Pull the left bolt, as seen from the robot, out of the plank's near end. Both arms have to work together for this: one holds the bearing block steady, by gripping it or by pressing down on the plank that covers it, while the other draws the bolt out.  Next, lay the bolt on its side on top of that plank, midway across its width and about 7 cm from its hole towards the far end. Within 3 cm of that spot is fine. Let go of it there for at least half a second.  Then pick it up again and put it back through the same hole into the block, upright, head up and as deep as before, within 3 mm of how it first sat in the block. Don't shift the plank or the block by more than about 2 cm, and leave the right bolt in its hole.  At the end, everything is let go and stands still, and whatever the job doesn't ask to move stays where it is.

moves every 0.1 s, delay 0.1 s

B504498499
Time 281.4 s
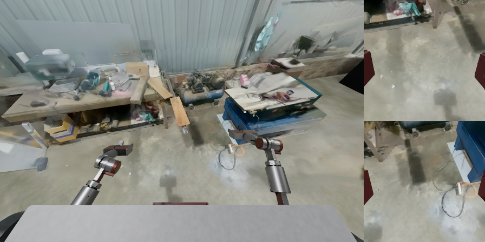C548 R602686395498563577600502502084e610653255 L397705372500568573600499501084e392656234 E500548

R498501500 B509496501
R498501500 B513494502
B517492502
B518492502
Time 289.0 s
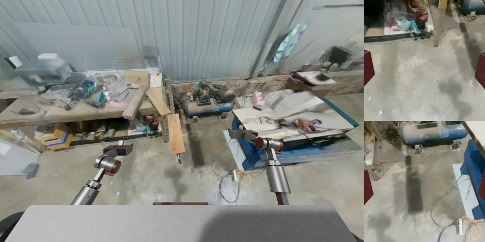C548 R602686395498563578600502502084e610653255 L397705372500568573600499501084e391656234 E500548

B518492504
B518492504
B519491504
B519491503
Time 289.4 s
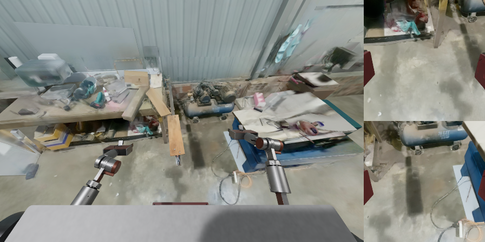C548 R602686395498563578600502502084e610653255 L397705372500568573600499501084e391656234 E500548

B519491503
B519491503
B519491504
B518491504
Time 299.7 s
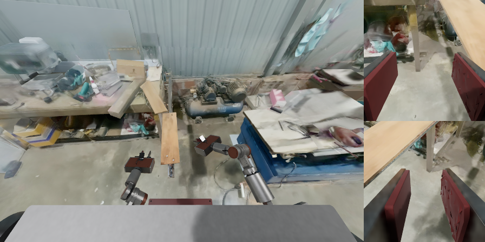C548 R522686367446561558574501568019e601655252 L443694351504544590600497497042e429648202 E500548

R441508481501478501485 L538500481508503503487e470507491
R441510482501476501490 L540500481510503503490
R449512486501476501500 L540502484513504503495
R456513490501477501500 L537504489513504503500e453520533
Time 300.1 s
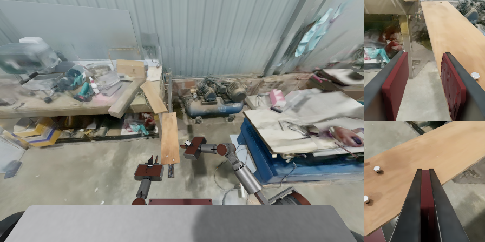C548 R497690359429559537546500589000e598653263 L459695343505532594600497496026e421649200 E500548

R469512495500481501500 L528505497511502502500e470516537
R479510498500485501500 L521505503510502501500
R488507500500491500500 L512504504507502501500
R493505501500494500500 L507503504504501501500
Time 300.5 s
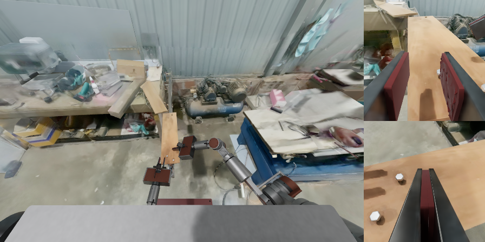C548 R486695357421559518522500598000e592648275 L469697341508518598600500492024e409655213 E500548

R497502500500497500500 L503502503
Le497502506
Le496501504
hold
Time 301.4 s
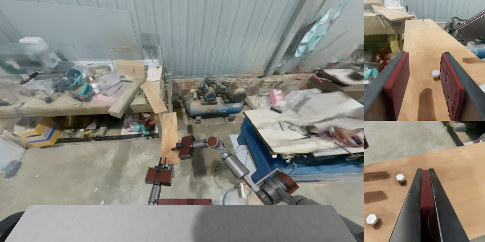C548 R484697357420559515518500598000e589647277 L471698343508515598600501491024e408656218 E500548

R489517501 L508513515
R490517500 L507512516e504503528
R493515500500499500500 L505510515e502503528
R497511500 L503506511501499500500
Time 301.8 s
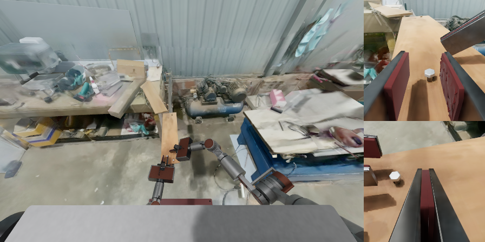C548 R480704357421559515518500598000e585646278 L474703348508515598600501491024e410657226 E500548

R498507500 L501504507
R499506500 L501504504
R500505500 L500504504
R500504501 L500502503e496501510
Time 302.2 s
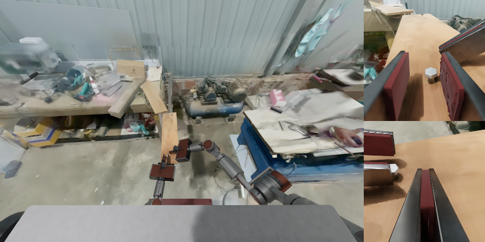C548 R480707357420559514517500599000e583646278 L474705351507515599600501492024e411657231 E500548

R500503500 L500501502e494501510
R500503500
R500503500
R500502500
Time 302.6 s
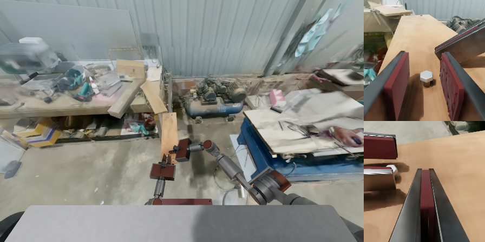C548 R479707357420558514517500599000e583645278 L475705352508514599600500492024e410657234 E500548

R500502500
hold
hold
hold
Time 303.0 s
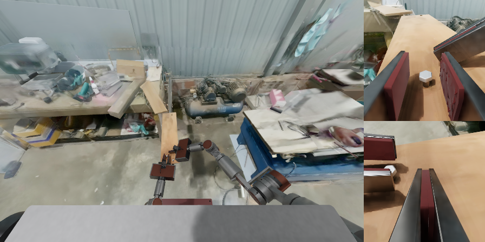C548 R479707357420558514517500599000e582645279 L475705352508514599600501492024e410657234 E500548

L501502500
L502503501
L501502501500500500495
L500501500500500500495
hold
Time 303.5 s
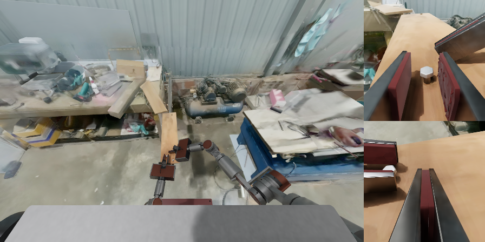C548 R479707357420558514517500599000e582645279 L475706352507515599600501492021e410657235 E500548

hold
hold
hold
L500500500500500500480
L500500500500500500480
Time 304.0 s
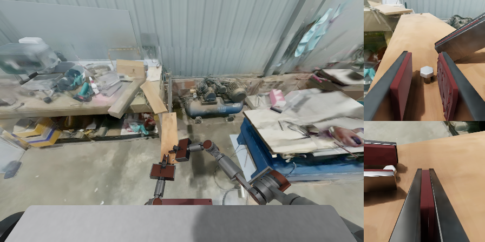C548 R479707357420558514517500599000e582645279 L475706352507515599600501492014e410657235 E500548

L500500500500500500492
L500500500500500500492
L500501500500500500492
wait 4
L500499500
hold
L500497500
L500495500
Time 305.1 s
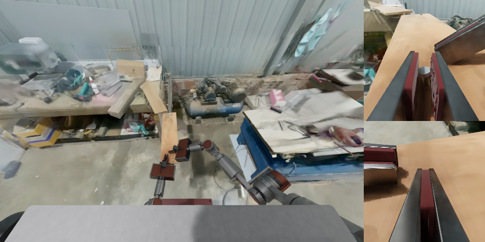C548 R479707357420558514517500599000e582645279 L475706352507515599600501492009e410657235 E500548

L500494500
L500492500e493501501
L500490500e492501502
L500490500
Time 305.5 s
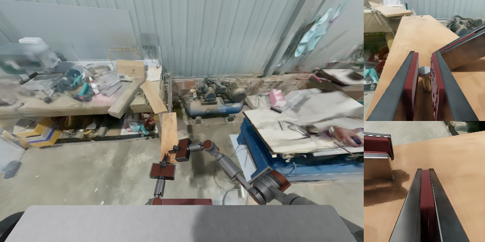C548 R479707357420558514517500598000e582645278 L475703352507515599600501493009e409657234 E500548

R505495499 L500494500497500500492
R509488499 L500498500494500500492
R522487498 L500500500487500500492
R533489496 L500500500482500501492
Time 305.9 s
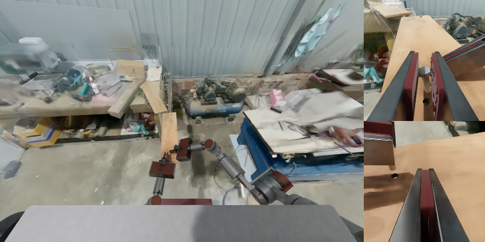C548 R482704357420558514517499599000e586646277 L475700353507521597600502492009e409657231 E500548

R535495495 L501501501479499500492e523497482
R532499496 L501501503477499499492e523497499
R522501497 L503501508476499499492
R514502498 L505501511475499499492
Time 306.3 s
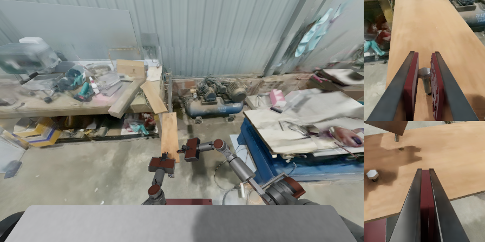C548 R495702355421559514517499599000e596649274 L475701353506551586600503491009e418656226 E500548

R507502499 L505500516476499500492e513498555
R502501500 L506501520476499500492e507496570
L505500524477500502492
L506500525477500501492
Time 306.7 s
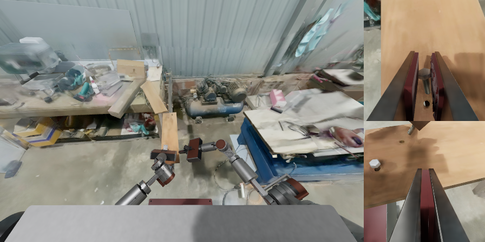C548 R497702355420559514517499599000e598649273 L476702360504579561600502492009e425653248 E500548

L506500524477500501492e511474577
L506499522477499501492e505468580
L502499519477500502492
L503499516477500502492
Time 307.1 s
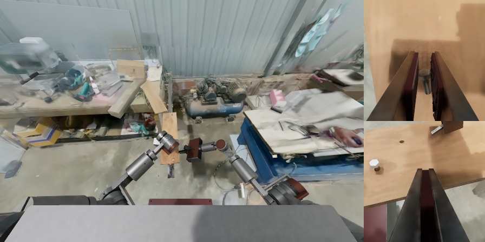C548 R497702355420559514517499599000e598649273 L477704368501595530600501492009e431641277 E500548

L504498511480500502492e502452564
L502497508484500501492e498453555
L499498505489500501492
L499497504494500501492
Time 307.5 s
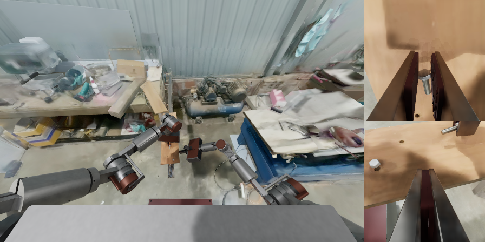C548 R497702355420559514517499599000e598649273 L479704371499600502600501492009e434623301 E500548

L500502501
L500505501
L500505500e491496508
L501504500e489496509
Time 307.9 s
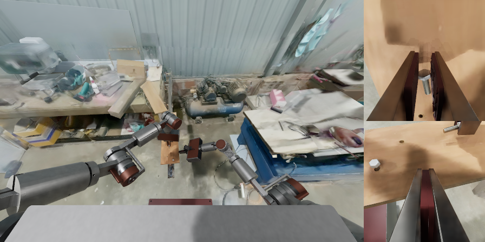C548 R497702355420559514517499599000e598649273 L479705371499600498600501492009e434618306 E500548

L498503501
hold
hold
hold
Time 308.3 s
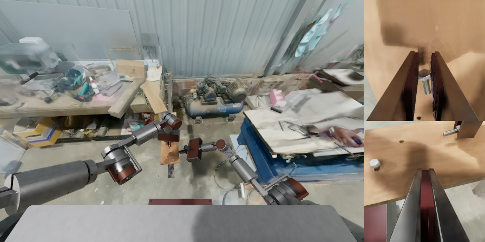C548 R497702355420559514517499599000e598649273 L479706372499600498600501491009e432617308 E500548

L501502500
L500505500
L500506500
L500505500e494496506
L500503500e493495508
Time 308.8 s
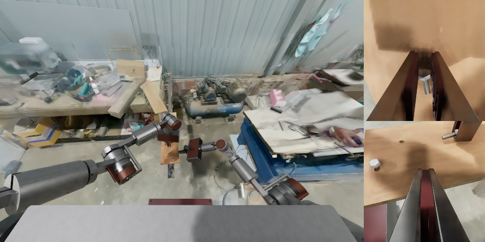C548 R497702355420559514517499599000e598649273 L479707372499600498600501492009e432616308 E500548

L499502501
L500502501
L500502500
L500501500500500500516
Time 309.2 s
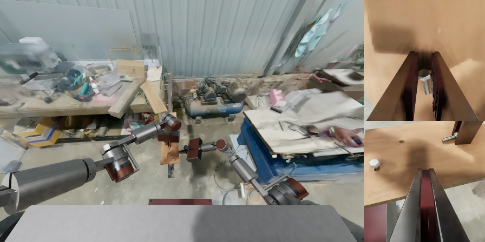C548 R497702355420559514517499599000e598649273 L478708372499600498600501492009e430615310 E500548

L500501500500500500516e495498504
L500500500500500500510e495498504
hold
hold
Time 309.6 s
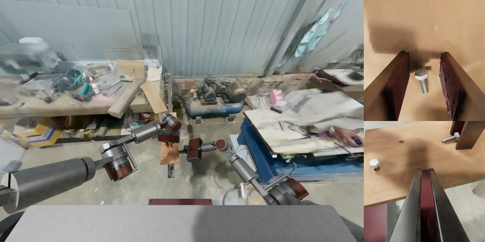C548 R497702355420559514517499599000e598649273 L479708371499600498600501491024e430614311 E500548

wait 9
L499501501500493500500
L498502502500486500500
L499501501500491500495
L500500500500498500495
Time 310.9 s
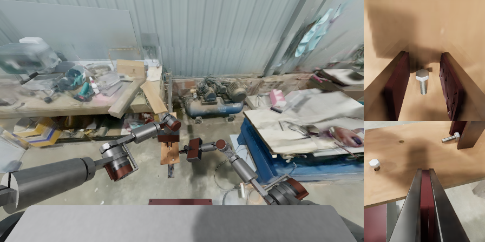C548 R497702355420559514517499599000e598649273 L479709372500600497600500503023e430614311 E500548

hold
hold
hold
hold
L500501500500500500481
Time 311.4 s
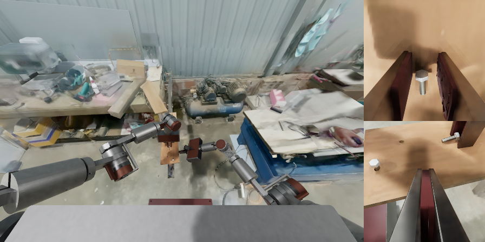C548 R497702355420559514517499599000e598649273 L479709372500600498600501504019e430614311 E500548

L500501500500500500481
L500500500500500500492
L500500500500500500492
L500501500500500500492
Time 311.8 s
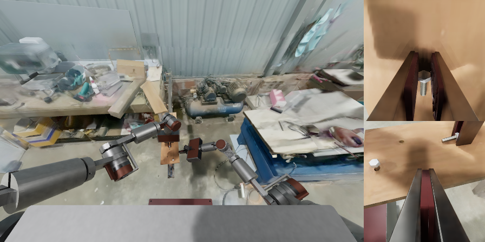C548 R497702355420559514517499599000e598649273 L479709372500600498600501504009e429614311 E500548

L500500500
L499498500
L500496500e493499504
L500496500e492498505
L499495500504501500492
L499496500507501500492
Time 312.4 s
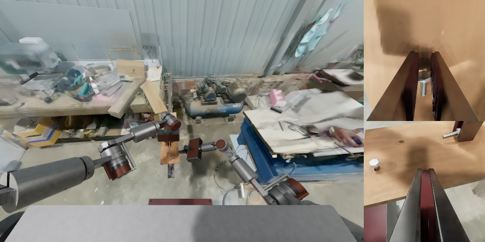C548 R497702355420559514517499599000e598649273 L479706372500600499600500504009e427615311 E500548

L497495495514501500492
L498491493521502501492
L495493488521502501492e473545461
L496492486522503501492e479546453
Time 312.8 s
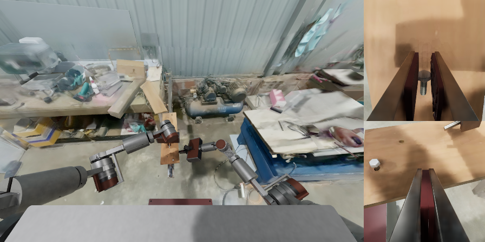C548 R497702355420559514517499599000e598649273 L479702371499597523600500502009e414628303 E500548

L496494482522502500492
L495495480522502500492
L494495479522502500492e483534446
L495496478522502500492e488533439
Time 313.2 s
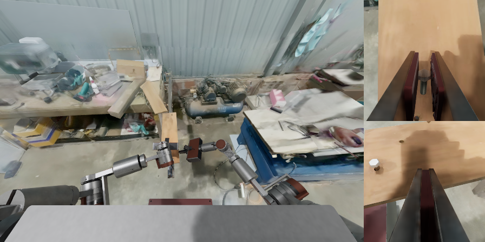C548 R497702355420559514517499599000e598649273 L477698365500584554600500499009e405643285 E500548

L495498476522502500492
L496497478522503500492
L496498480522503500492e487517447
L496498481522502500492e492516444
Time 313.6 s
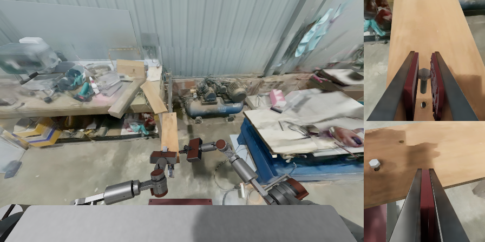C548 R497702355420559514517499599000e598649273 L475696357503561579600500496009e398652265 E500548

L497499483521502499492
L498499485522503499492
L498500490519502500492e498504474
L499501493516502501492e505504475
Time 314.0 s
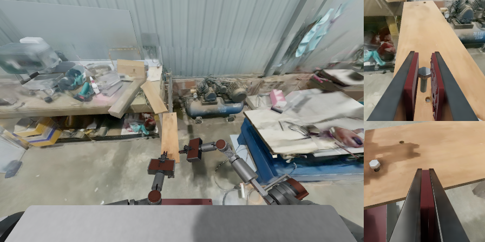C548 R497702355420559514517499599000e598649273 L474694351506533594600500494009e394656251 E500548

L501502495511501500492
L500501498507501500492
L501503501503501500492e508502487
L502505503e512503482
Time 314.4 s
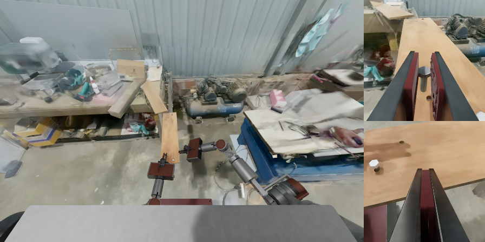C548 R497702355420559514517499599000e598649273 L473695349507519598600500493009e396657245 E500548

L503507501
L501508502
L501506502e511501488
L501504501e512501483
